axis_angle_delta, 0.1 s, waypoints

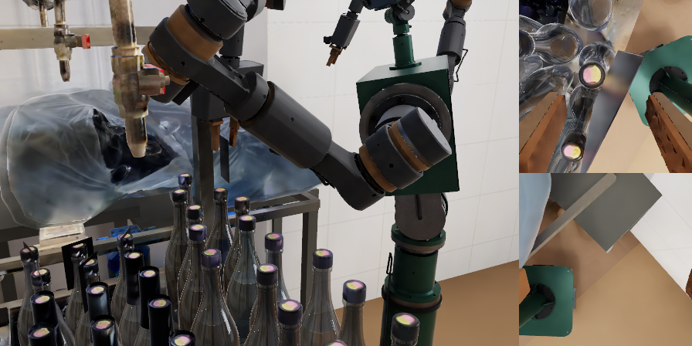R 327 -492 448, 37 3 -93, 2 -100 -2, 72. L 371 295 366, 13 -6 -99, -41 -91 1, 36. Base. Head 34 40. Camera -2 1135 606, 32 -89 -31, -94 -34 0

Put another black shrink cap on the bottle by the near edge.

right position: 0.0 0.0 0.0; rotation: 0.76 0.63 -0.15 0.1
left position: 0.1 0.2 0.0; rotation: -0.52 -0.08 0.85 0.4; gripper: 3.1
base: 0.0 0.0 0.0
head: -0.1 0.0
